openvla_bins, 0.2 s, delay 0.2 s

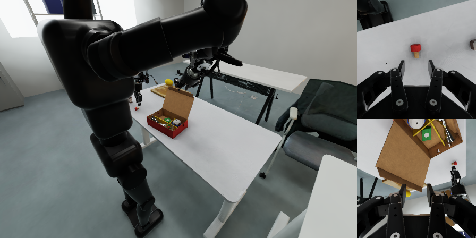R 23 -168 776, -26 22 94, -96 6 -28, 39. L -313 -125 1111, -8 84 54, -48 -51 72, 49. Camera 602, 1 -82 -58

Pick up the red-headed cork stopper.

128 128 128 128 128 128 116 127 133 131 129 127 130 132
